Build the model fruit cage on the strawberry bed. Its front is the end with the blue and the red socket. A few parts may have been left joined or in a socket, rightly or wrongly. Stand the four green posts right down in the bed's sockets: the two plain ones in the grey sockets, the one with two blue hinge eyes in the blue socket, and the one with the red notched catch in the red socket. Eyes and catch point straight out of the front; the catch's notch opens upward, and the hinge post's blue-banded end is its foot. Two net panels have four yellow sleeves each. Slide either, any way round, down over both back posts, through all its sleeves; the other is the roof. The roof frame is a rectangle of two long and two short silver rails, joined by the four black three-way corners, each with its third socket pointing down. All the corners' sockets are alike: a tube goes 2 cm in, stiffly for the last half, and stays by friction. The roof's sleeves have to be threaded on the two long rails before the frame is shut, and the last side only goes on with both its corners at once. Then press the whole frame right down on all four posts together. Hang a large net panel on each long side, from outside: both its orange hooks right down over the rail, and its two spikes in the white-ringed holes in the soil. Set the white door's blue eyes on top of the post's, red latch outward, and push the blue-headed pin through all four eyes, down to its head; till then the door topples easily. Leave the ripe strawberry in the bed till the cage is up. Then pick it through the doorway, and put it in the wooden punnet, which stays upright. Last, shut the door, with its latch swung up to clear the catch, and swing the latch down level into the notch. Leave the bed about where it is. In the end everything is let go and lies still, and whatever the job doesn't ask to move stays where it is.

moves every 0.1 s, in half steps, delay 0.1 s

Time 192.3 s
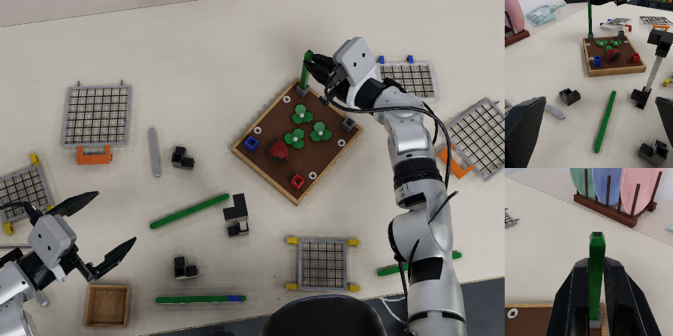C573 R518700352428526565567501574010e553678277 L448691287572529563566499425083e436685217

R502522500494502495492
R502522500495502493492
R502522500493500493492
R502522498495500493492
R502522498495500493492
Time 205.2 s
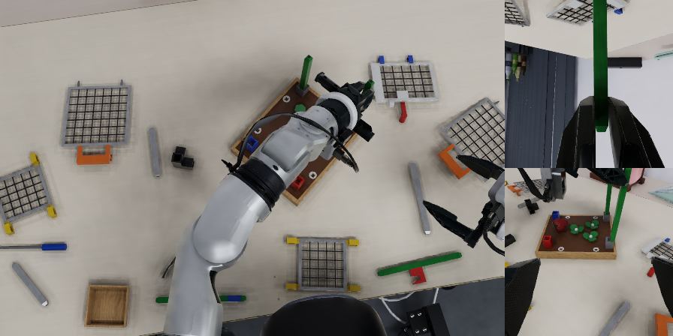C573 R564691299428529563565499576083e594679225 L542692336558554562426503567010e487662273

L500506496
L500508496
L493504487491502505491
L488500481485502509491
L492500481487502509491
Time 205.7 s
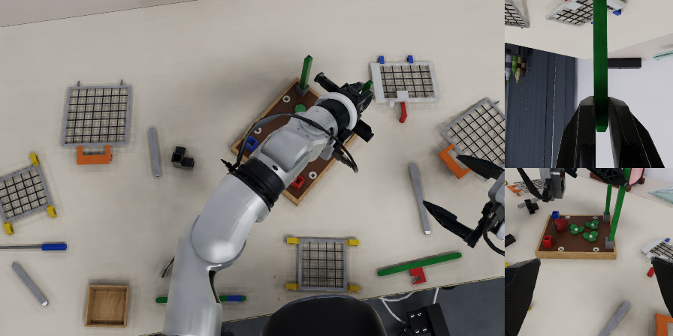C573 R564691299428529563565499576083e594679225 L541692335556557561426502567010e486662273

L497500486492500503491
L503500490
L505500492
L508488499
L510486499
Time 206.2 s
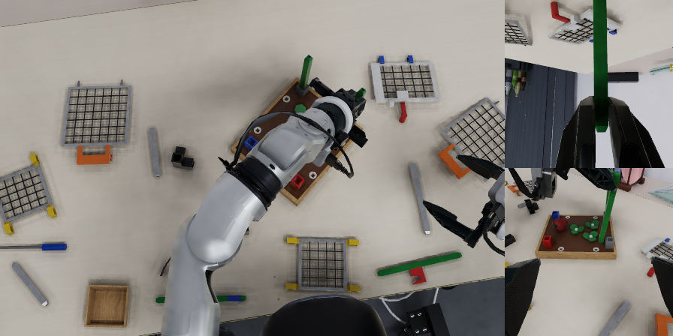C573 R564691299428529563565499576083e594679225 L539695333553562558425502566010e485660273

L508486499
L506488501
L504490500
L502494502
hold
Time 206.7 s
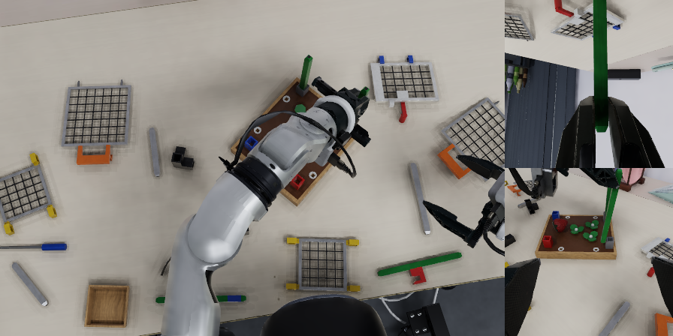C573 R564691299428529563565499576083e594679225 L540693333555560558426503567010e486660273

hold
hold
hold
L500498500502500496491
L500498502505500492491
L500498500507498489491
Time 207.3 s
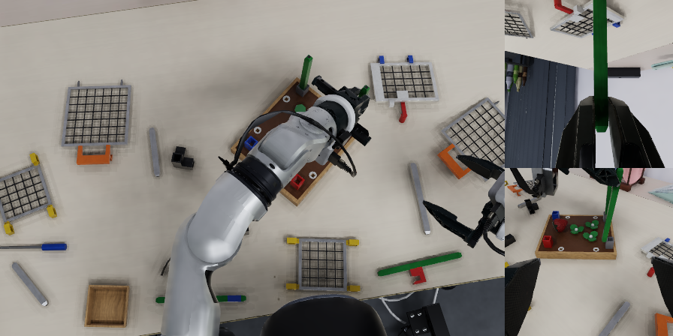C573 R564691299428529563565499576083e594679225 L540693333555559559426503567010e485660273

L500500500509498489491
L502500498505500492491
hold
hold
hold
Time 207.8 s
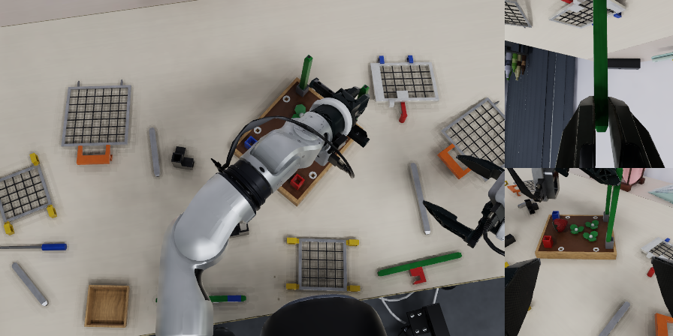C573 R564691299428529563565499576083e594679225 L540692334558554561425505566010e482662273

L500508500
L498514500
L498516500
L498520498
L498526498
L498528498
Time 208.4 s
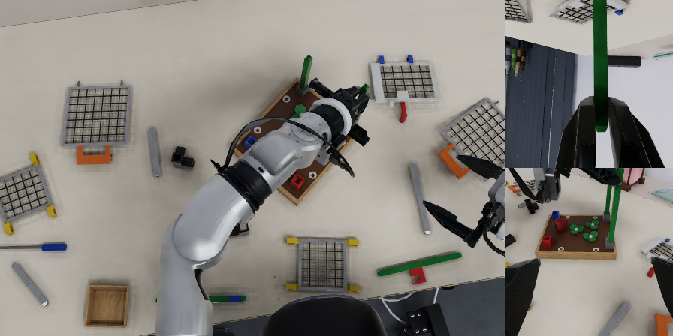C573 R564691299428529563565499576083e594679225 L540692334559551562425506566010e482664273

L496532498497500506491
L496538496495500508491
L494540495493500507491
L492546495493500509491
L491526505
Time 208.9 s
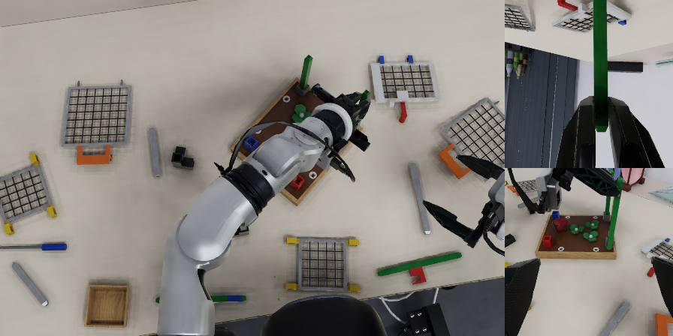C573 R564691299428529563565499576083e594679225 L541697333559553561425507566010e482665273

L496518504
L494520503
L494526501
L494528501497500506491
L492532499497500508491
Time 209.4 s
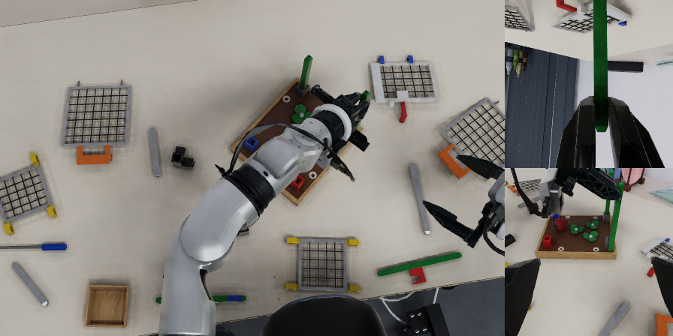C573 R564691299428529563565499576083e594679225 L542698334560551562426507566010e483667273

L490538497495498508491
L490540495495498510491
L488544495495500510491
L488550495495500510491
L489550493493500511491
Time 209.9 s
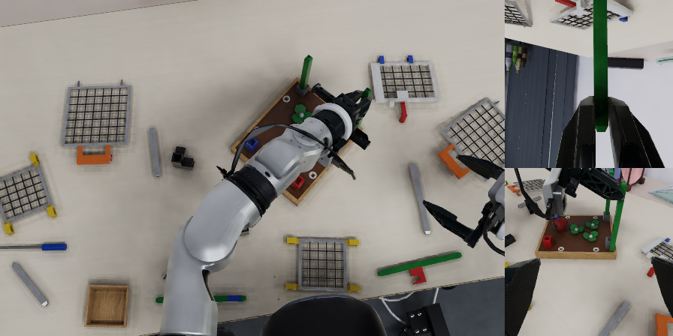C573 R564691299428529563565499576083e594679225 L542698335561549563426508566010e484667273

L500500500500500500491
L500500500
L498506498
L496508500
L498508498
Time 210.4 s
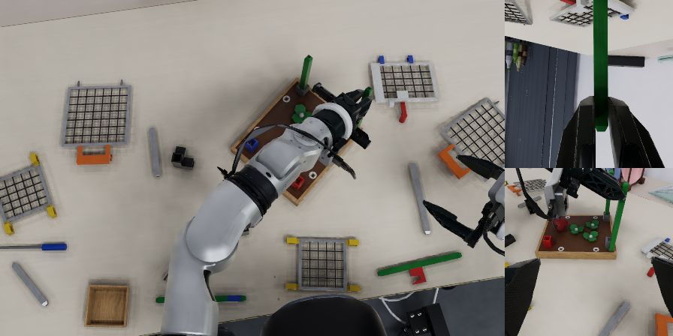C573 R564691299428529563565499576083e594679225 L543698335561548563426508567010e484668273

L498508498
L498496498
L498482498
L498470498502500502491
L496460502
L488464499512498499491
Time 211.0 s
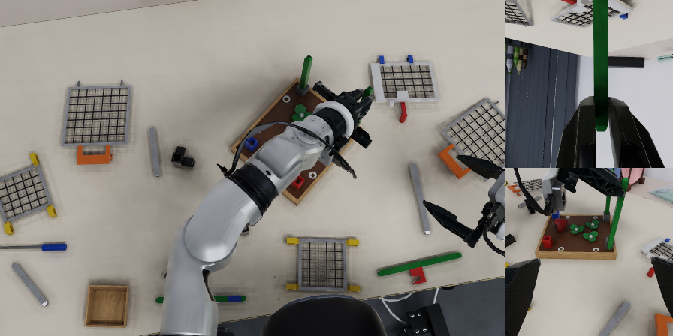C573 R564691299428529563565499576083e594679225 L542695335561550562426506567010e483666273

L478474496520498502491
L482482496518498502491
L490492499510498501491
L504496496
hold
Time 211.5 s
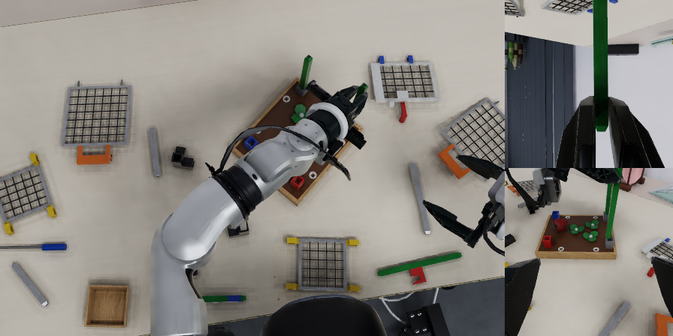C573 R564691299428529563565499576083e594679225 L540692334560545566425501566010e478665274

hold
hold
hold
hold
hold
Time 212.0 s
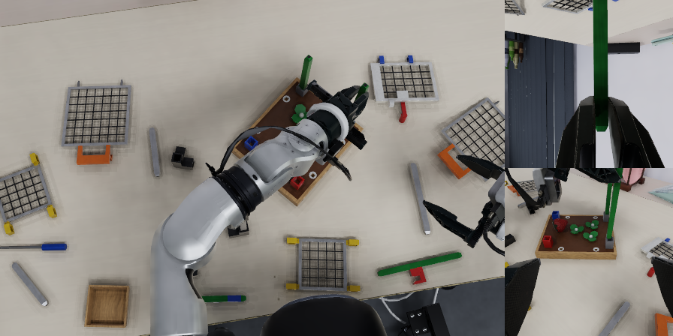C573 R564691299428529563565499576083e594679225 L540691334560544567425501566010e478665274

hold
L500498504502500500491
L501498506504500498491
L502498504
hold
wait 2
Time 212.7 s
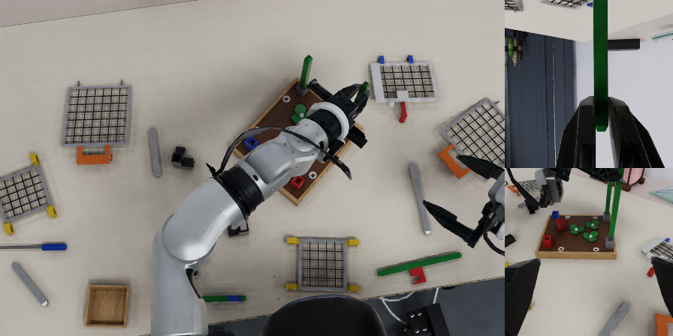C573 R564691299428529563565499576083e594679225 L540691335560543568425500566010e478665274

hold
L500504500
L500506500498500502491
L500510500
L498514500
L498512500
L500514500
L502514500
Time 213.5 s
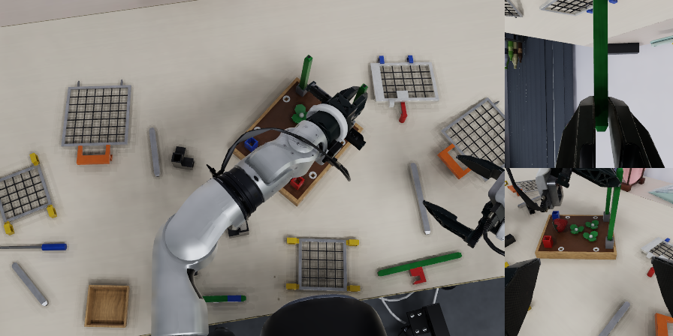C573 R564691299428529563565499576083e594679225 L540693335560544567425500566010e478666273

L500514500
L500514500
L500514500
L500512502
L500514500
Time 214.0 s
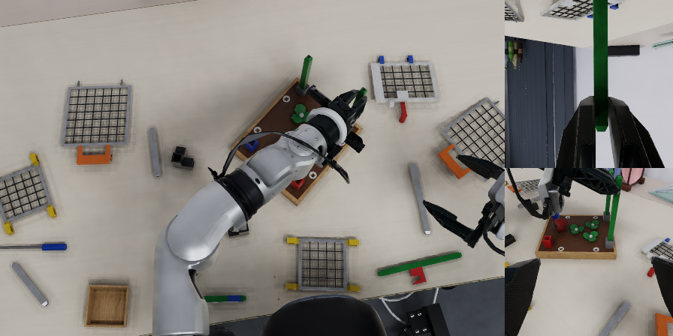C573 R564691299428529563565499576083e594679225 L540696335560544567425500566010e479668273

L500516500
L500512500
L500512502
L500514500
L500514500
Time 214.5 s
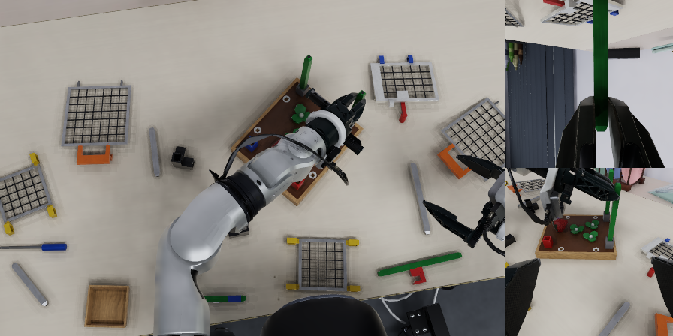C573 R564691299428529563565499576083e594679225 L540699335560544567425500566010e479670273

L500514500
L500516500
L500512500
L500512500
L500516500
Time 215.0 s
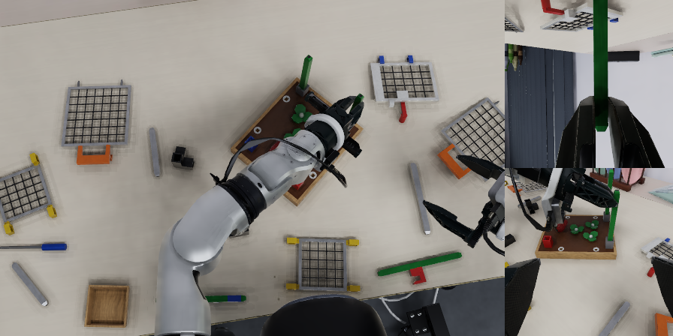C573 R564691299428529563565499576083e594679225 L540702335560543567425500566010e480671273

L500516500
L500514500
L498514498
L498514498
L498514496
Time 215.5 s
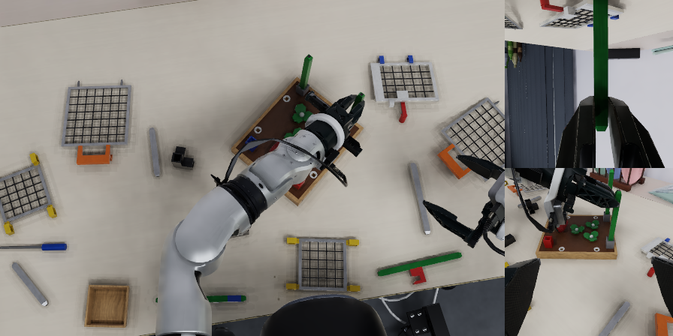C573 R564691299428529563565499576083e594679225 L540702335560542568425500566010e480672273

L500500500500500500491
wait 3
L498502500500500500518
L498502500500500500518
L496500498500500500513
L496498498
L487490485
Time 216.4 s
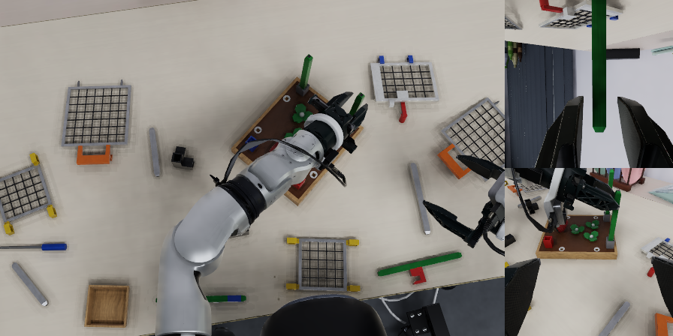C573 R564691299428529563565499576083e594679225 L540702335560541568425500566026e479672273

L479484472
L468468457489494485500
L471456447477488470500
L464446456463476446500
L461442468456466432500
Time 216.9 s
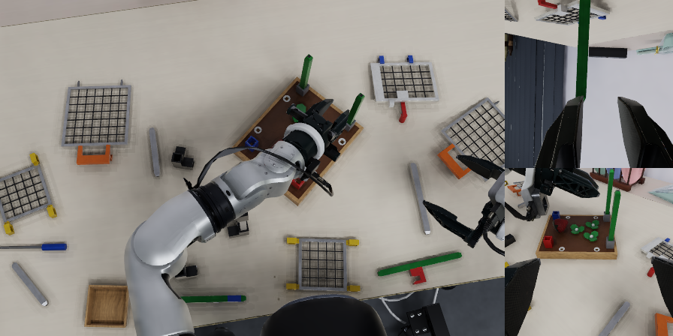C573 R564691299428529563565499576083e594679225 L531697330558541570420510560026e467671271

L451446485457462428500
L448448495462462430500
L443458503470466439500
L443466505475468445500
L439472506477468450500
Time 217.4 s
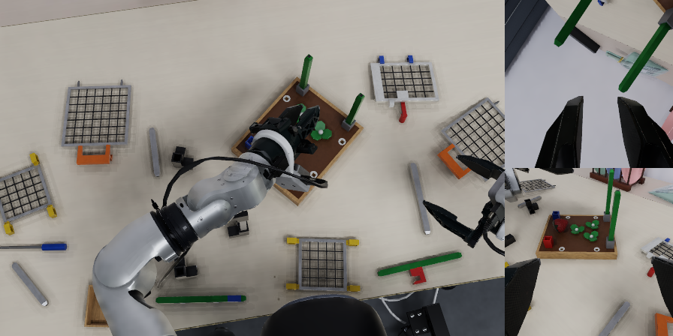C573 R564691299428529563565499576083e594679225 L516690328553536577425563522026e455678265

L435476506479468450500
L429480505479466450500
L425484505481466450500
L421488503480464452500
L417490502482464454500
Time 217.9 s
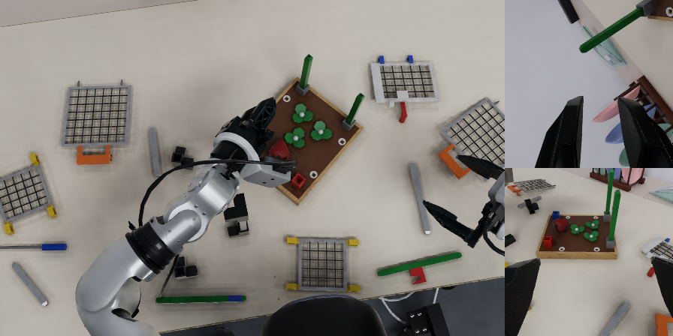C573 R564691299428529563565499576083e594679225 L501690330543534583447584494026e449682258

L418494500484466456500
L418498498484466456500
L418500494486466458500
L418502492488466459500
L413506488488466459500
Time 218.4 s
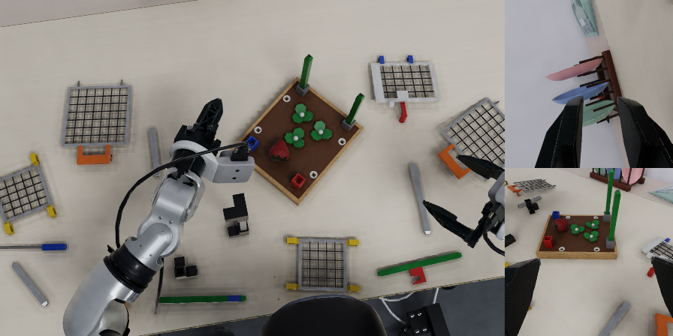C573 R564691299428529563565499576083e594679225 L480694329527536589482593468026e444687249

L407510485488464459500
L386518475486454452500
L370524468485448446500
L361530457485442444500
L362530451487442445500
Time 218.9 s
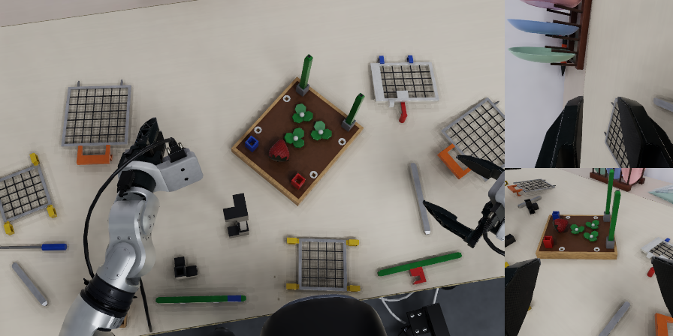C573 R564691299428529563565499576083e594679225 L456701323509542590524587457026e441691239

L363534443489440445500
L365536437491440445500
L366540427491438445500
L369540421493438445500
L376542414495436443500
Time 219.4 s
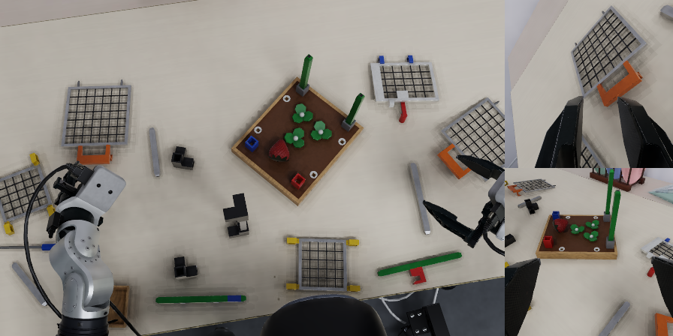C573 R564691299428529563565499576083e594679225 L427712309487553584573563472026e441694228

L380544408496432441500
L385546405500428436500
L387548403505426430500
L408548429508434434500
L428544457512444441500
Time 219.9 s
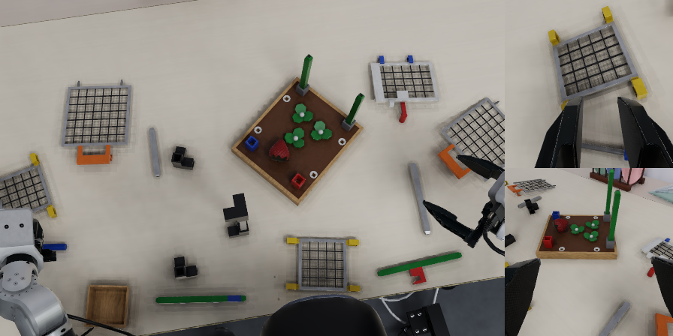C573 R564691299428529563565499576083e594679225 L401723289472565571596520519026e442696224

L462528480509468465500
L481514486504486484500
L494498495
L498494500
L498490502
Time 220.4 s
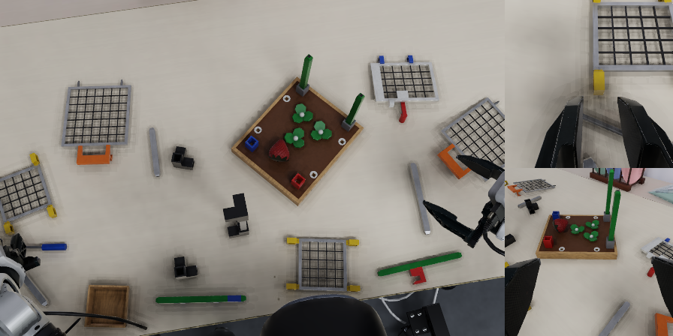C573 R564691299428529563565499576083e594679225 L395729285472568568592499539026e442695228

L498490502
L498492500
L498496500
hold
hold
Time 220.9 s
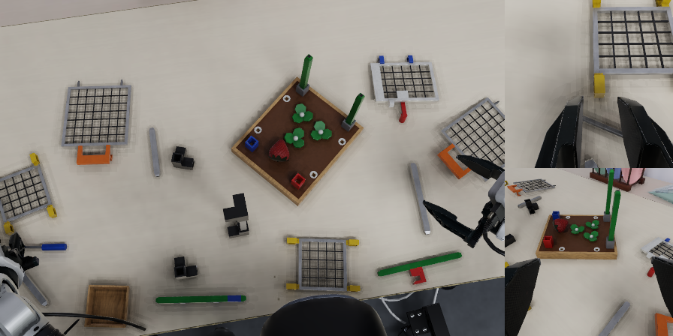C573 R564691299428529563565499576083e594679225 L394728285472567569592499538026e441695228

hold
hold
L497512510498500500494
L494522520498500500494
L492526523
L490524517
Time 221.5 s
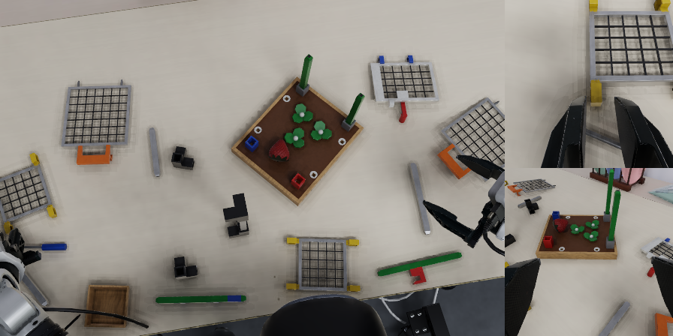C573 R564691299428529563565499576083e594679225 L394730289473567570593498538021e441694231

L491520511
L491516509
L494510503
L496506502
hold
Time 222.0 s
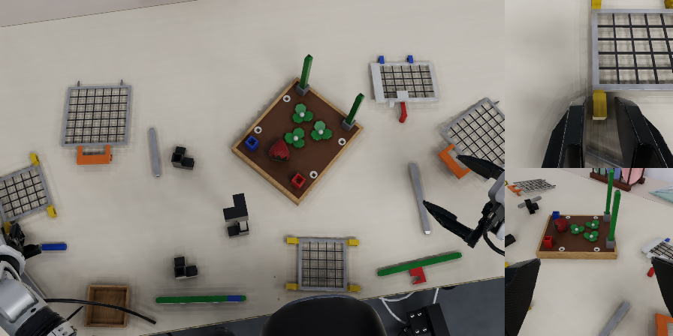C573 R564691299428529563565499576083e594679225 L393733290473567569592498538021e441693234

hold
hold
hold
hold
hold
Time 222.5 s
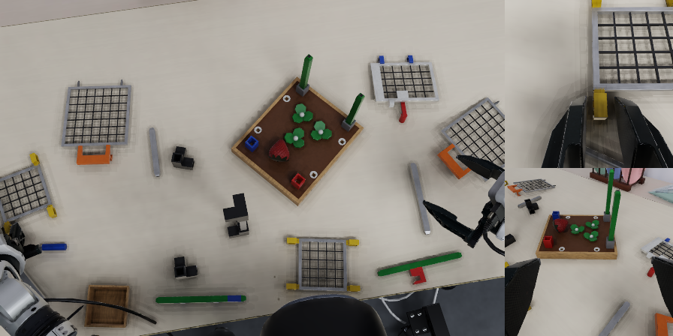C573 R564691299428529563565499576083e594679225 L393733290473568568592499538021e441693234

hold
R500500500500500500460 L500500500500500500479
R500500500500500500460 L500500500500500500479
R500500500500500500466 L500500500500500500492
R500500500500500500485 L500500500500500500492
